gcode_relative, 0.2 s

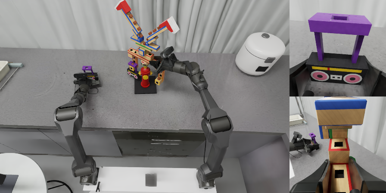R 490 -20 251, 56 78 -29, 81 -59 -2, 31. L 558 385 31, 95 6 -31, 6 -100 -1, 87. Camera -145 11 870, 55 1 -83, 3 -100 0

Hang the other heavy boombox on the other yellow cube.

T1 G91 G1 X0.0 Y0.0 Z0.0 A0.0 B0.0 C0.0 S0.0
T2 G91 G1 X0.4 Y-1.1 Z17.4 A0.1 B-1.2 C-0.1 S45.7
